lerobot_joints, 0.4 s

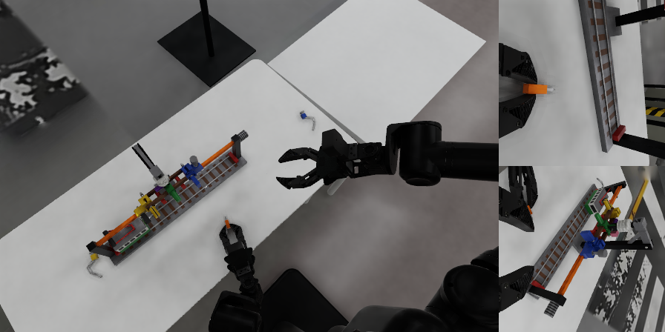R joints 116 -74 -92 -135 -75 14 7, 414 -277 268, 65 50 -57, 61 -80 -1, 45. L joints -10 15 -62 -90 36 16 38, 440 -87 13, 80 -34 -50, -39 -92 -1, 11. Camera 242 6 1053, 28 -27 -92, -69 -72 0
{"right_j1.pos": 116.0, "right_j2.pos": -74.4, "right_j3.pos": -92.3, "right_j4.pos": -134.6, "right_j5.pos": -75.0, "right_j6.pos": 13.9, "right_j7.pos": 7.2, "right_grip.pos": 54, "left_j1.pos": -9.7, "left_j2.pos": 15.3, "left_j3.pos": -61.9, "left_j4.pos": -90.1, "left_j5.pos": 36.1, "left_j6.pos": 15.6, "left_j7.pos": 38.3, "left_grip.pos": 13}

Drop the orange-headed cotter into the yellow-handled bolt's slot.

{"right_j1.pos": 116.0, "right_j2.pos": -74.4, "right_j3.pos": -92.3, "right_j4.pos": -134.6, "right_j5.pos": -75.0, "right_j6.pos": 13.9, "right_j7.pos": 7.2, "right_grip.pos": 54, "left_j1.pos": -10.6, "left_j2.pos": 17.4, "left_j3.pos": -62.5, "left_j4.pos": -96.3, "left_j5.pos": 39.0, "left_j6.pos": 18.8, "left_j7.pos": 41.9, "left_grip.pos": 0}
